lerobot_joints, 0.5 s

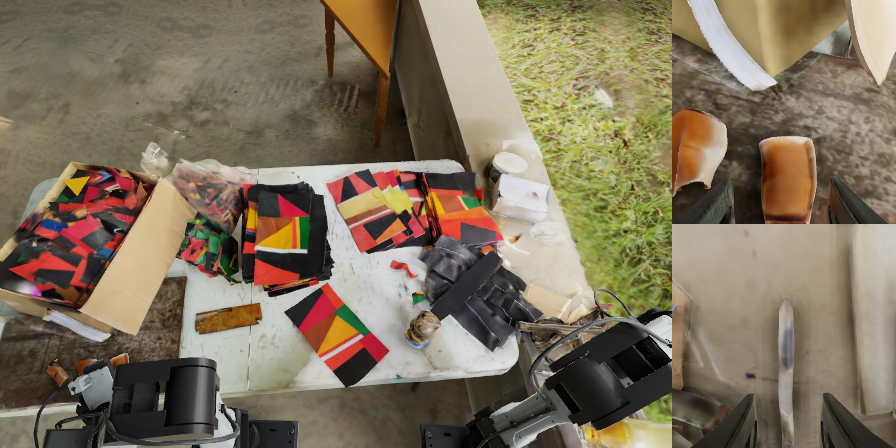R joints -63 99 63 -57 -2 35, 135 -480 43, 1 7 -100, -99 14 0, 32. L joints 98 87 25 3 59 54, 108 506 60, 81 39 -44, 43 -90 -1, 46. Camera -122 45 970, 56 1 -83, 2 -100 0
{"right_j1.pos": -62.9, "right_j2.pos": 99.5, "right_j3.pos": 63.3, "right_j4.pos": -56.8, "right_j5.pos": -2.2, "right_j6.pos": 35.2, "right_grip.pos": 33, "left_j1.pos": 97.5, "left_j2.pos": 86.8, "left_j3.pos": 25.0, "left_j4.pos": 3.5, "left_j5.pos": 58.5, "left_j6.pos": 54.5, "left_grip.pos": 47}

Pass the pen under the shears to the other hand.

{"right_j1.pos": -62.8, "right_j2.pos": 101.5, "right_j3.pos": 60.4, "right_j4.pos": -52.7, "right_j5.pos": -2.1, "right_j6.pos": 34.7, "right_grip.pos": 32, "left_j1.pos": 99.1, "left_j2.pos": 81.8, "left_j3.pos": 27.7, "left_j4.pos": -7.6, "left_j5.pos": 59.7, "left_j6.pos": 57.2, "left_grip.pos": 47}
